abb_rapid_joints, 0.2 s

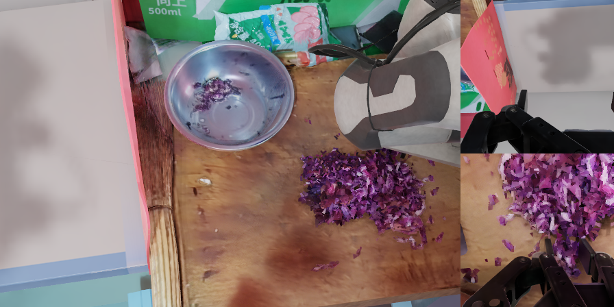R joints -1 29 -1 -123 -1 152 19, 563 -272 14, 0 0 -100, 38 92 0, 33. L joints 1 -63 8 -160 2 125 5, 349 293 403, 46 -2 -89, 2 100 -2, 87. Camera 71 18 969, 47 -5 -88, -10 -99 0
T_ROB_R: MoveAbsJ [-1.3,29.2,-1.1,-123.3,-0.6,152.3,19.5], vmax, fine, tool0;
T_ROB_R: g_MoveTo 32.7;
T_ROB_L: MoveAbsJ [1.1,-62.7,7.7,-159.9,2.0,125.2,5.4], vmax, fine, tool0;
T_ROB_L: g_MoveTo 87.3;

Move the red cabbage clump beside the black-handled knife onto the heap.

T_ROB_R: MoveAbsJ [-1.3,27.1,-1.2,-123.0,-0.6,149.9,19.4], vmax, fine, tool0;
T_ROB_R: g_MoveTo 31.7;
T_ROB_L: g_MoveTo 87.4;
